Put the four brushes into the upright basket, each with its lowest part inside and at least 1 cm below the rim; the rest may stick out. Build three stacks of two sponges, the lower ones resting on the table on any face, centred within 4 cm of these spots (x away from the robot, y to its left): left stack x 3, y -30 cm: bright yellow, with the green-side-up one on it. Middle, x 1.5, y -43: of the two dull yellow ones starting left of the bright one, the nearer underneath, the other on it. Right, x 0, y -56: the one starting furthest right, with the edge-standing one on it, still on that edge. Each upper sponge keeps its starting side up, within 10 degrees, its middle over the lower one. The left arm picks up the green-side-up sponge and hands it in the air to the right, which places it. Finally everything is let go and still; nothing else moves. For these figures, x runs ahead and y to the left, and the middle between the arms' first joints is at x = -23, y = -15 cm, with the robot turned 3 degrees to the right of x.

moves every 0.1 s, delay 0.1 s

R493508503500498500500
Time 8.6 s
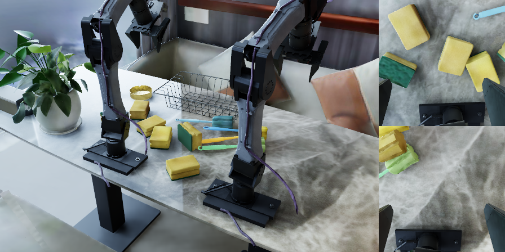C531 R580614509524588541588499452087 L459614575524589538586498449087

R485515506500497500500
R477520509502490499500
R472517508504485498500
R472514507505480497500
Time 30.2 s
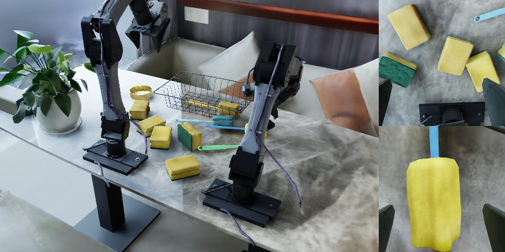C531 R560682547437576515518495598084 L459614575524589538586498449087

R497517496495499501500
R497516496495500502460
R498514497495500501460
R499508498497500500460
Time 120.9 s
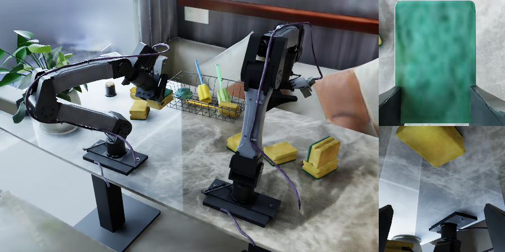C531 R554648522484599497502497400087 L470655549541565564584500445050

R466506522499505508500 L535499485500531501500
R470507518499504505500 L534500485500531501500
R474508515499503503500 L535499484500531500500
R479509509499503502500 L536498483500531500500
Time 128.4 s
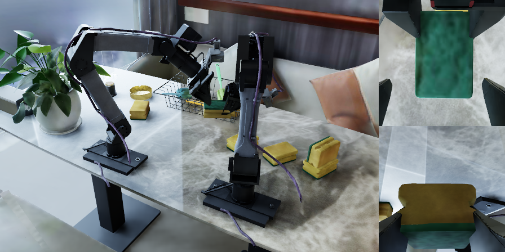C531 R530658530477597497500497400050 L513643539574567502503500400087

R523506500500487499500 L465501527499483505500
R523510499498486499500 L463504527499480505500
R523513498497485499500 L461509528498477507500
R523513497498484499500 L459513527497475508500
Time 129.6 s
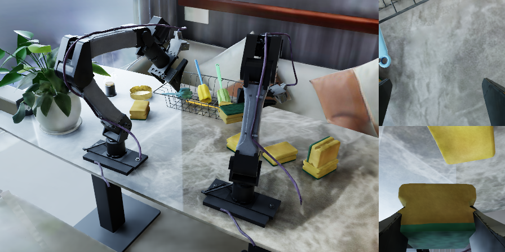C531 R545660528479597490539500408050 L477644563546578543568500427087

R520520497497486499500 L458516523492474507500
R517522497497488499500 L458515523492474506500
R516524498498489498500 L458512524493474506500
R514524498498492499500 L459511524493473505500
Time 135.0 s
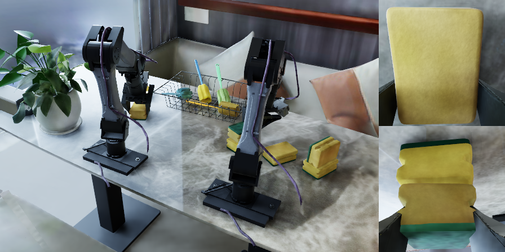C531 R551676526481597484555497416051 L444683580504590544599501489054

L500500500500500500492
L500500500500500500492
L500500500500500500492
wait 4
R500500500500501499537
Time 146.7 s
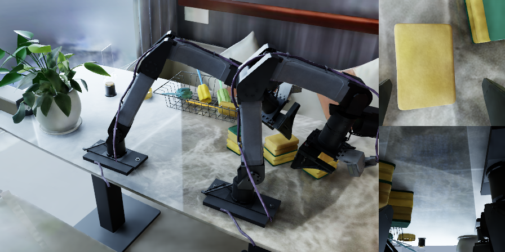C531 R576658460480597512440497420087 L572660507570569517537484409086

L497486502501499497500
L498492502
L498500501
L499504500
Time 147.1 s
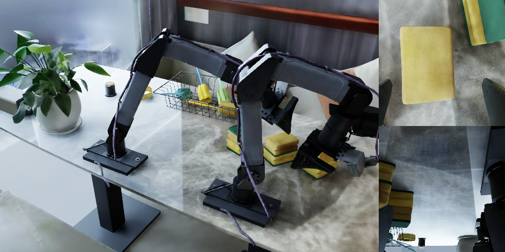C531 R576658460480597512440497420087 L571656508572567518538484409086

L499503500
hold
hold
hold
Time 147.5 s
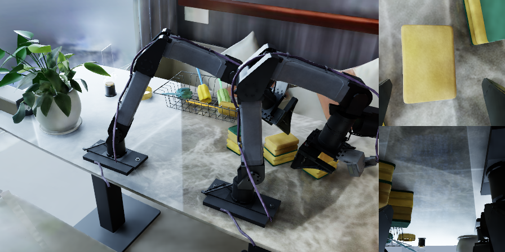C531 R576658460480597512440497420087 L571656508572567518538484409086

hold
hold
hold
hold
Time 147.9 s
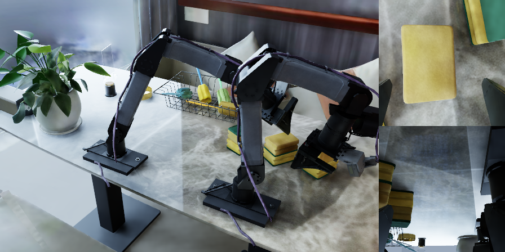C531 R576658460480597512440497420087 L571656508572567518538484409086

hold
hold
hold
hold
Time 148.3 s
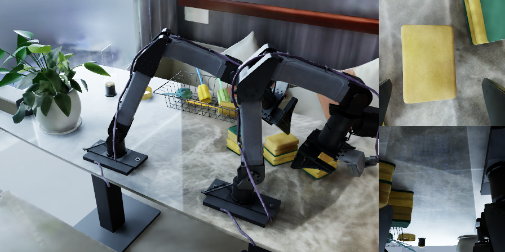C531 R576658460480597512440497420087 L571656508572567518538484409086

hold
hold
hold
hold
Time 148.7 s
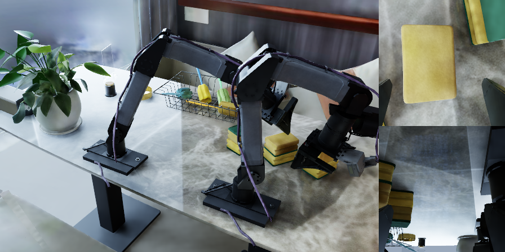C531 R576658460480597512440497420087 L571656508572567518538484409086

done
